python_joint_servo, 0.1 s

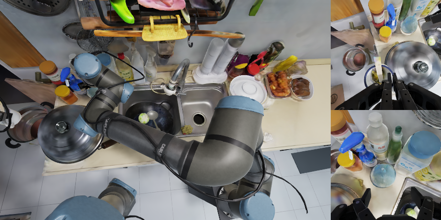R joints -34 -130 -64 -52 78 27, 636 290 199, 41 20 -89, 43 -90 0, 88. L joints -38 -85 -100 -79 76 69, 452 560 317, 26 -9 -96, -31 -95 0, 7. Camera 183 69 863, 37 -13 -92, -15 -99 8
right.servo_j([-0.598, -2.274, -1.125, -0.908, 1.364, 0.476])
right.gripper.move(0.088)
left.servo_j([-0.663, -1.484, -1.744, -1.379, 1.334, 1.209])
left.gripper.move(0.007)

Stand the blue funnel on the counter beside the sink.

right.servo_j([-0.596, -2.363, -0.966, -0.974, 1.354, 0.484])
left.gripper.move(0.000)
